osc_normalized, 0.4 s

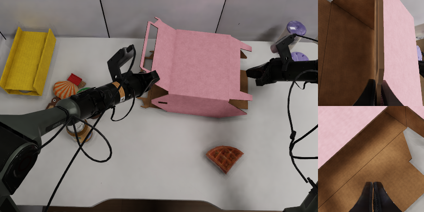R 472 -295 89, 36 66 -66, 66 -68 -33, 0. L 409 14 161, 58 -67 -46, -7 -60 80, 2. Camera 10 5 863, 40 -1 -91, 0 -100 1

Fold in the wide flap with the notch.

[0.001, 0.234, 0.014, 0.020, 0.087, 0.064, 1.00, -0.001, -0.001, 0.001, 0.000, 0.000, 0.000, 1.00]
